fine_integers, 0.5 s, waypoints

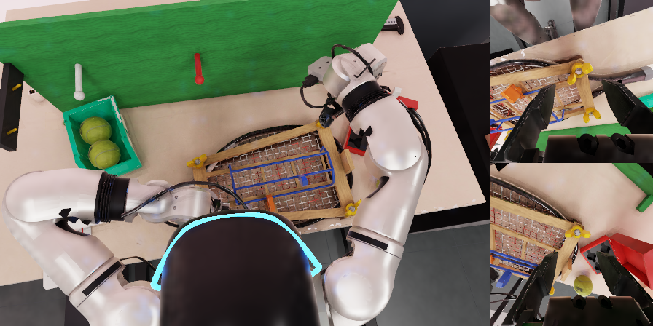R 331 -228 113, 0 0 -100, 52 -86 0, 58. L 149 63 96, 0 -1 -100, 19 98 -1, 64. Camera 59 -4 692, 31 -4 -95, -11 -99 0
33099,-22818,11310,-30253,-8428,51,5816,14918,6298,9570,3001,31220,-116,6405

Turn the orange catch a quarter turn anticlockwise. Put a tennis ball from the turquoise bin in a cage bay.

27755,-19491,14508,-27312,-14221,-407,5010,15246,6585,9499,-12992,28626,77,6437
